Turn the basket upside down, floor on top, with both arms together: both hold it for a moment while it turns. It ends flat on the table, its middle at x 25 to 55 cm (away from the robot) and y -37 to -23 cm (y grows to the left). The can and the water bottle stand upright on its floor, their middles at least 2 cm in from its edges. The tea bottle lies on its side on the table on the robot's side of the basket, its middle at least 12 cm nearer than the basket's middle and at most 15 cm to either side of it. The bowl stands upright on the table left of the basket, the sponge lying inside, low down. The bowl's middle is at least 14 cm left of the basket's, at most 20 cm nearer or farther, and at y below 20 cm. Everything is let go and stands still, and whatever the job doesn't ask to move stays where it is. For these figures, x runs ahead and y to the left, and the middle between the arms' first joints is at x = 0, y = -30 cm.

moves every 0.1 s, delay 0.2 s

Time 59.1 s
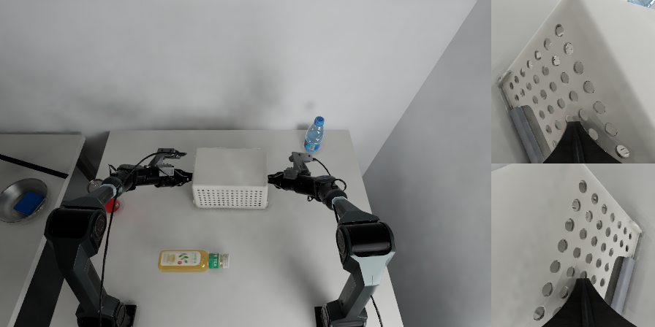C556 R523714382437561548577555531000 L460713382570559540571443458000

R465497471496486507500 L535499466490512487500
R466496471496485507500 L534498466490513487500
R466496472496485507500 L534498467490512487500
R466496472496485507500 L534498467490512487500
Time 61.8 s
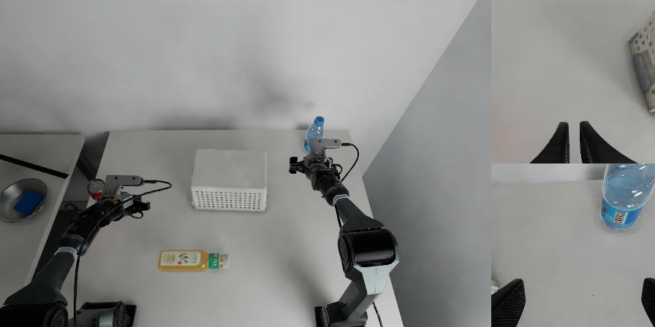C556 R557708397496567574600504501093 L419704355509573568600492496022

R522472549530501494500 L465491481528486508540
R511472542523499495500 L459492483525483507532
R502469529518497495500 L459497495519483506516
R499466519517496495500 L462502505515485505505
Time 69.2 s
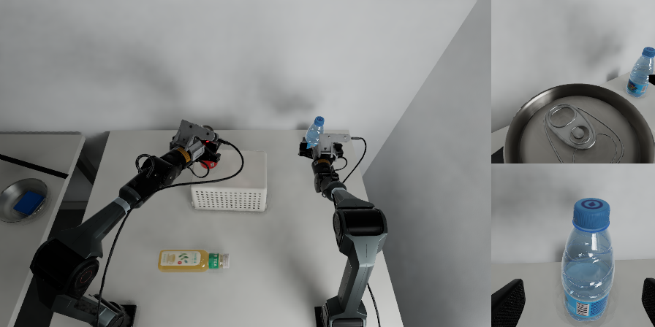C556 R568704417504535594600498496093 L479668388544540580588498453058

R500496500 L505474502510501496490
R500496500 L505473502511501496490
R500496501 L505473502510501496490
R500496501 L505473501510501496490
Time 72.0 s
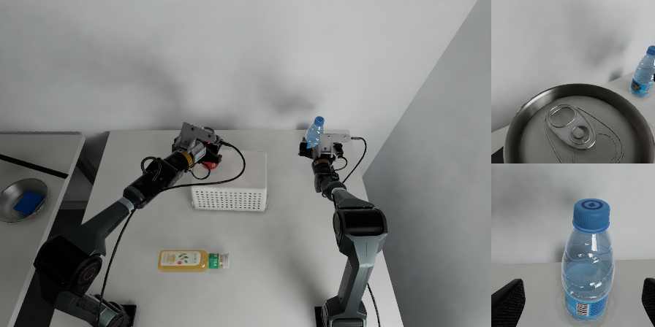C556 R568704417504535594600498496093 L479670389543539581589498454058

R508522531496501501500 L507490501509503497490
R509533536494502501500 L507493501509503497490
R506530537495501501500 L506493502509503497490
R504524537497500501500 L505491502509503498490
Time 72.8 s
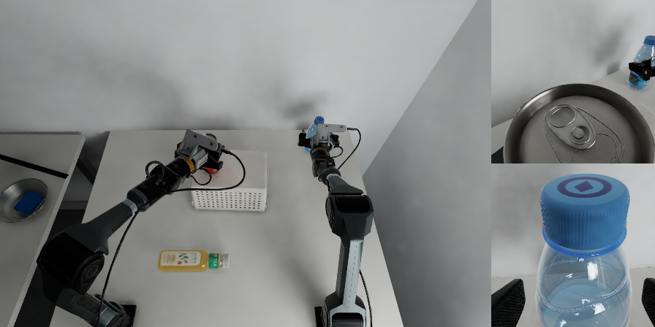C556 R571715436505538592600500494093 L480676389545538581587500451058

R501498502500500499460 L502488502506501497537
R500497500500500499460 L502488502506501498537
R500496500500500499460 L502489502505501498530
R500496500500500499460 L501492501504501498510
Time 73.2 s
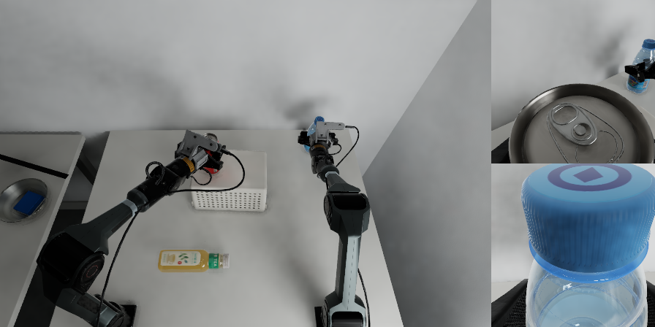C556 R571717439505539592600500495072 L481676389546536581587499451074

R500496500500500499460 L501492501504501498500
R500496500501500499460 L501492501504501498500
R500496500 L501493501504501499500
R499478501502500499490 L496492494503500500500
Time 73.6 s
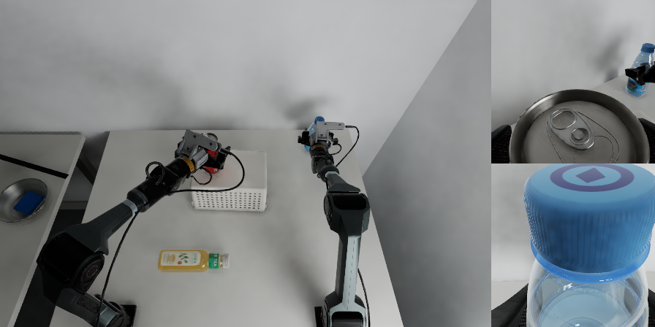C556 R571717439505539592600500494066 L481675389547535581587499451093

R498460502504500499490 L492490486
R490443496504499499490 L485487474502499501500
R482426490505497499490 L479486466501498501500
R465413480507494499490 L466493463499498506500
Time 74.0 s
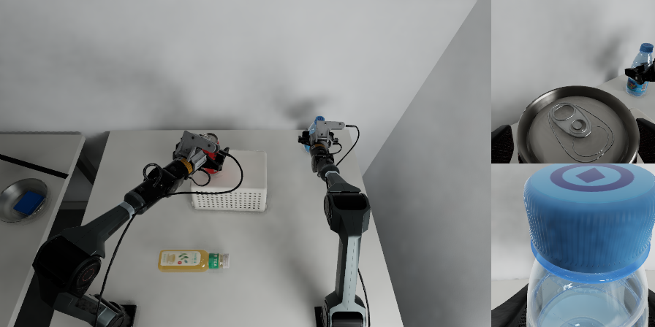C556 R571716439506542591600500494066 L479674387546534582587499451093

R452410473507491499490 L455500465497498512500
R443419465505489498490 L439513473498496518500
R438429461503488498490 L428522480499494522500
R436440457502487499490 L423529484498494525500
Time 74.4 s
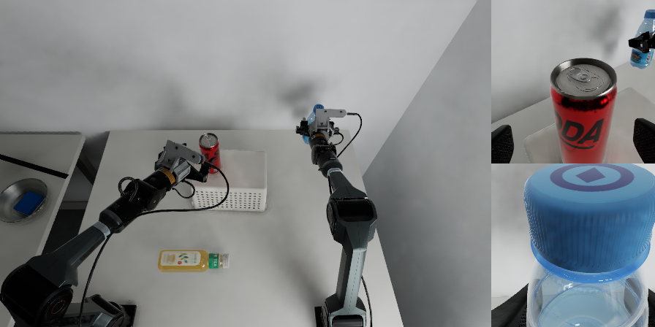C556 R563695433501540592600500499066 L468671374542539582588505452093

R436447454502487499490 L422530486496495525500
R435452453502487500490 L422530486493494525500
R434455453502485500490 L422531485491493525500
R432460452502484500490 L422532484488492524460
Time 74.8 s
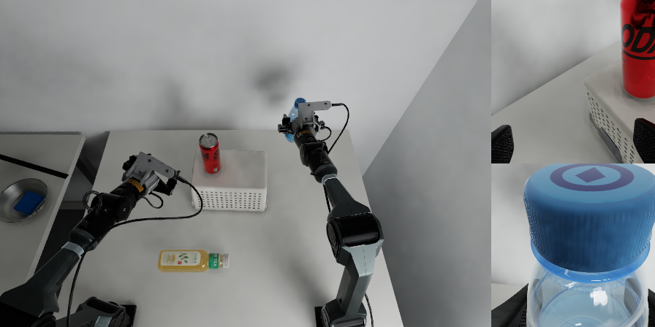C556 R542677420488540591599500514066 L441677368525550583587527458093

R431465450502482500490 L421534484486492524460
R431478449502482501490 L420534483483492523471
R431489449501482501490 L420535482481492521491
R443507459501485501490 L421534482478493518500
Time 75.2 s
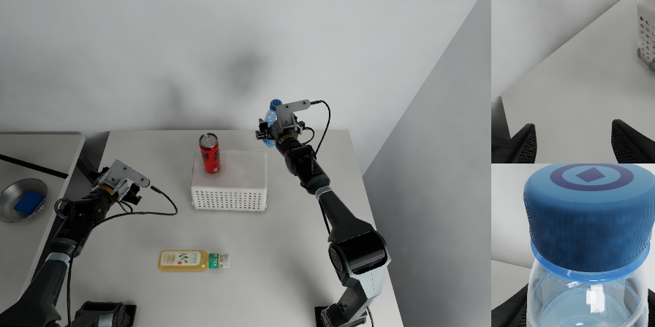C556 R520666405472540587595500531066 L415684363503561579582544463056

R455519469501489500490 L421533483477494516500
R474523482502494500490 L422531483476496513500
R486521491502498500490 L422531481475497511500
R493508497504500500490 L422531480474499508500
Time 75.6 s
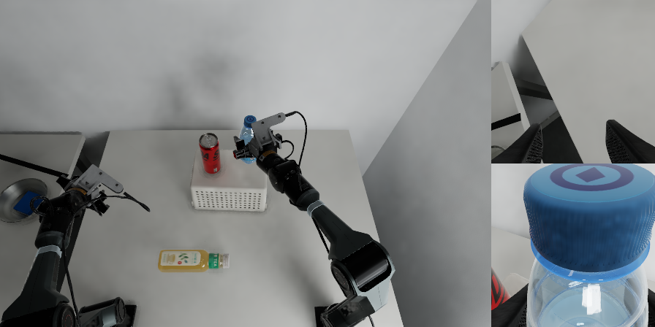C556 R502670391458542580589501546066 L388691357482574565576552461051

R495499500504500501490 L423531479474500506500
R494494501504500501490 L424531479475501504500
R494494501504499501490 L426530479476502502500
R494494500504499501490 L437534484480503501500
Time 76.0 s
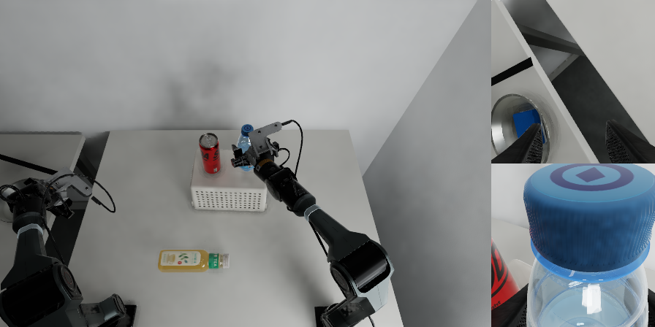C556 R501675389459543580589501546066 L362697352472585545571550451051

R494494500504499501490 L448537488483504499500
R493495500503499500490 L467537493488503498500
R493495500503498500490 L482534496492502498500
R493495500503498500490 L494523497495501498500
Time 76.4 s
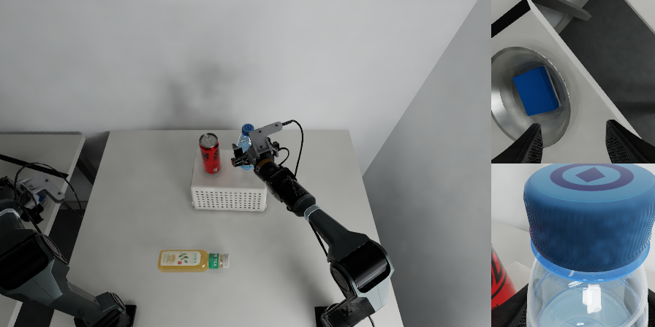C556 R502675390459542581589501545066 L340705349469590530569543442051

R494495500503498500490 L498513497497501499500
R494496500503498500490 L501509496497501498500
R494496500503498500490 L502508496497501498500
R494495500503498501490 L502507496497501498500
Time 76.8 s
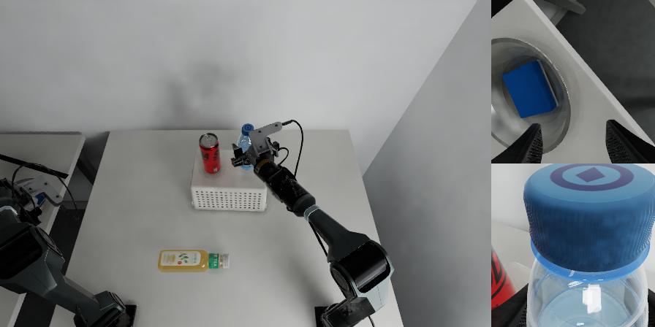C556 R502675390459542581589500545066 L337710349470591528569541440051

R493495500503498501490 L502507495497501498500
R494496500503498501490 L502507495497501498500
R494496499 L503508495497500498500
R494496499 L503508495497500498500
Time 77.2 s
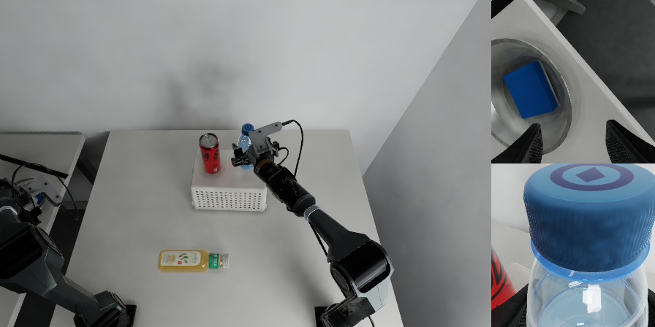C556 R502674390459541581589500545066 L337710349470591528568541439051

R494496500 L503508495497500498500
R494496500 L502508495497500498500
R494496500 L502508495497500498500
R494495500 L502508495497500498500
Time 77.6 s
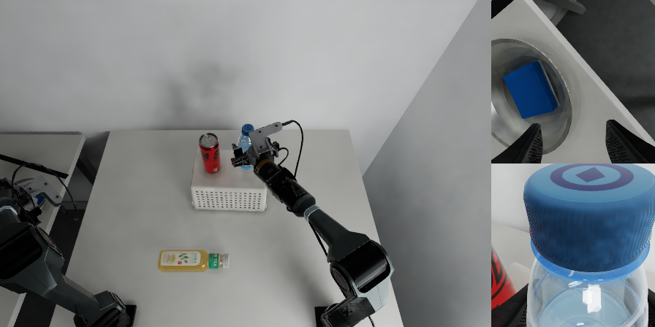C556 R502675390459541581589501545066 L337710349470591528568541439051

R494496500 L502508495497500498500
R494496500 L502507495497500498500
R494496500 L503506495498500498500
R494496499 L503505496
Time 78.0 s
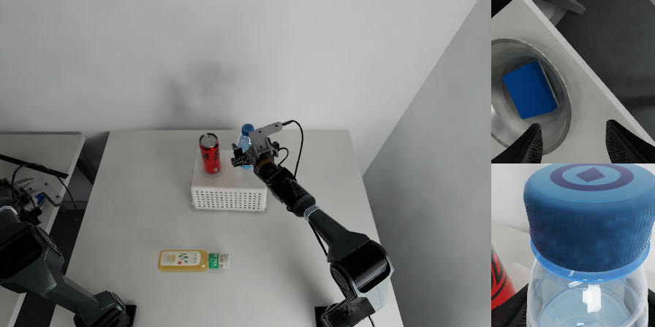C556 R502674390459541581589501545066 L337711349470591527568541439051

R494496500 L503504496
R494496500 L503504496
R494495500 L503504496
R494495500 L503504496
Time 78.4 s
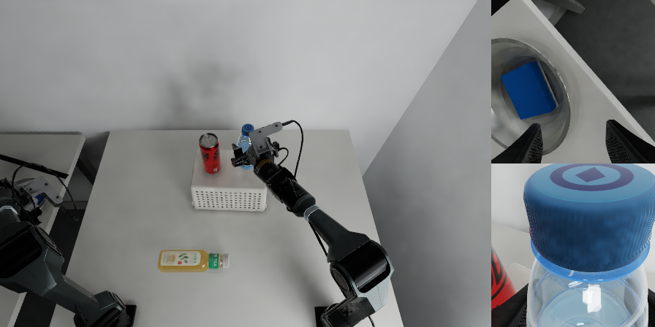C556 R502675390459541581589501545066 L337711349470592527568540439051

R494496500 L503504496
R494496500 L503504496
R494496500 L503504496
R494496500 L503504496
R494496500 L502503498
R494496499 L501501498
R494496500
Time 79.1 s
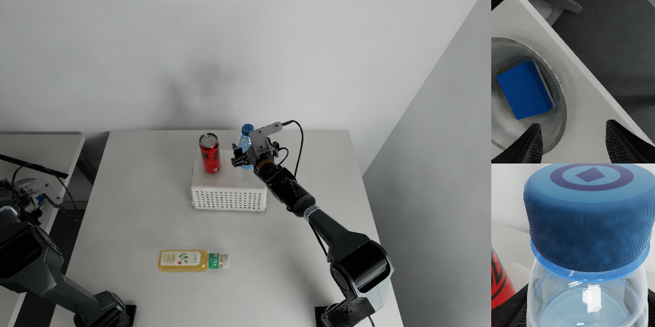C556 R502675390459541581589501545066 L337712349471592526568539438051

R495497499
R495497499
R495498499
R496498499 L495508502
